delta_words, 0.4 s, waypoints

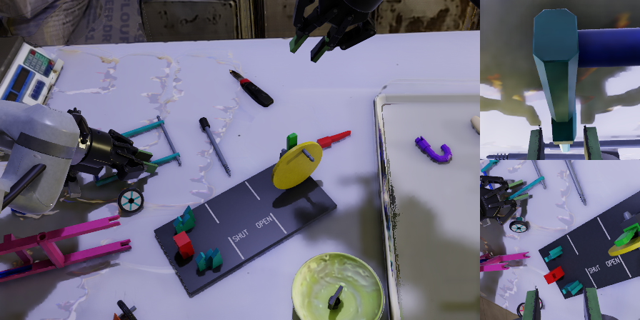R 60 501 625, -56 83 7, 83 56 -2, 34. L -283 826 672, 61 75 26, -41 1 91, 31. Camera 846, -7 78 63, 100 9 0

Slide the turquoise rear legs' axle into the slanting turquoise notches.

R right 0 tipaway 0 open 1 L right 2 near 1 tipaway 0 close 1
